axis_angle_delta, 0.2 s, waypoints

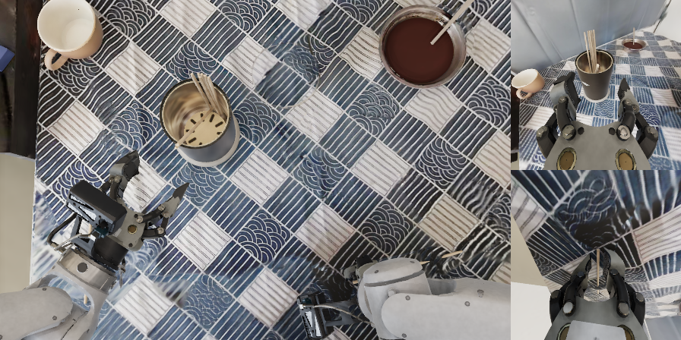R 192 -172 13, -1 0 -100, 96 28 -1, 21. L 365 145 186, 83 -53 -17, -54 -84 -1, 71. Camera 292 -6 866, 11 2 -99, 0 -100 -2

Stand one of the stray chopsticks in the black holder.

right position: 0.0 0.0 -0.1; rotation: -0.65 -0.23 -0.73 0.2; gripper: 1.2
left position: 0.0 0.0 0.0; rotation: -0.94 -0.21 0.26 0.1; gripper: 7.0
